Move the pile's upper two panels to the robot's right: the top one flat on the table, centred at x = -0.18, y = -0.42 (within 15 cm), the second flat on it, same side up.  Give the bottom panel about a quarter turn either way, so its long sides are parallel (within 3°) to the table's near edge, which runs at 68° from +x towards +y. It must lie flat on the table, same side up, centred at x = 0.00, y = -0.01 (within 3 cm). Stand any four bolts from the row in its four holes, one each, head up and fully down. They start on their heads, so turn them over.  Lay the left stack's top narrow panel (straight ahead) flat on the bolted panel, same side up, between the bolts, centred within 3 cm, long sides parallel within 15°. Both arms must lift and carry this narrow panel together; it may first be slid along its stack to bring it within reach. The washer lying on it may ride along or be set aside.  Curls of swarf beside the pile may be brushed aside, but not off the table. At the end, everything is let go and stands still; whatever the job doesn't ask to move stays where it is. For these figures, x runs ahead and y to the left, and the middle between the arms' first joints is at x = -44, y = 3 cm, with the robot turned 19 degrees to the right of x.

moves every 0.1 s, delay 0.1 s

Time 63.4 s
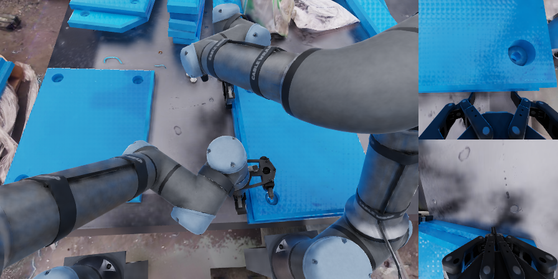C565 R529685368513592463493538592000 L536685292525597498508496400087

R496448502 L500447503
R495440503 L500440503
R495444503 L499453502
R494444502 L500466501
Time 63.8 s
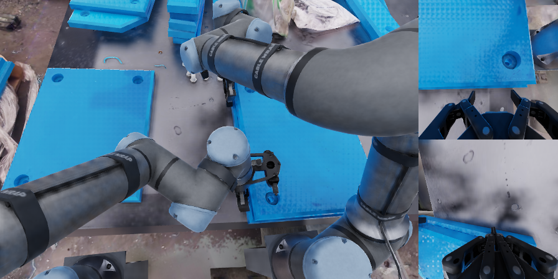C565 R529679368514592462493539592000 L536674293526597498508496400087

R494459502 L500480501
R495477501 L501489501
R500500500 L500500500
R500500500 L500500500
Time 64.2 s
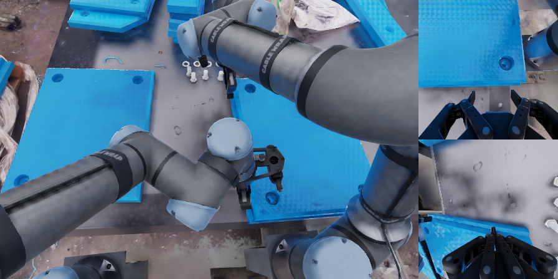C565 R528669368514592463493539592000 L536668293526597498508496400087

hold
hold
hold
hold
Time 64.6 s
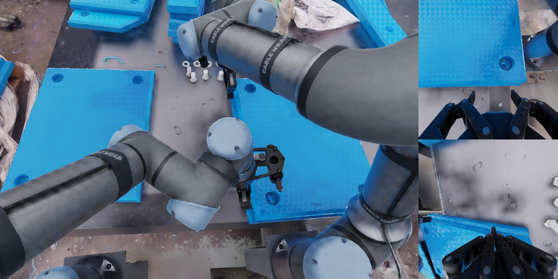C565 R528669368514592463493538592000 L536668293526597499508496400087

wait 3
R497498501 L493500500499498501500
R495499502 L486499500499496501500
R488498505501500500500 L466497500498490502492
R481497508502500501500 L448496499498484503492
R471497511504501501500 L425494499497477504483
